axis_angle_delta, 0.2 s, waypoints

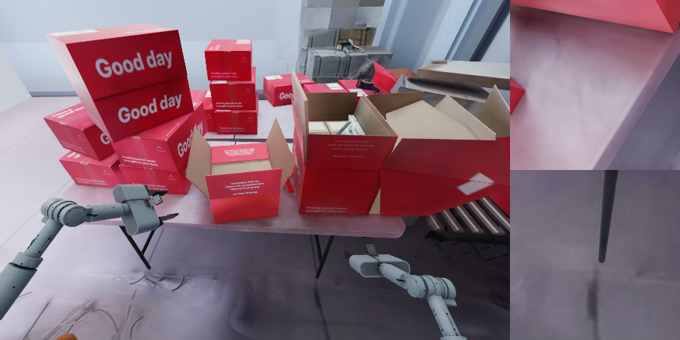R 574 -405 57, 69 0 -73, 1 -100 1, 88. L 658 320 265, 68 -36 -65, -72 -49 -49, 88. Base. Head 0 40. Camera 122 0 872, 77 0 -64, 0 -100 -1

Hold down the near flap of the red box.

right position: -2.1 0.0 0.0; rotation: 0.42 0.65 -0.64 0.3
left position: 0.0 0.0 0.0; rotation: -0.77 -0.60 -0.20 0.6
base: 2.0 -0.1 0.0
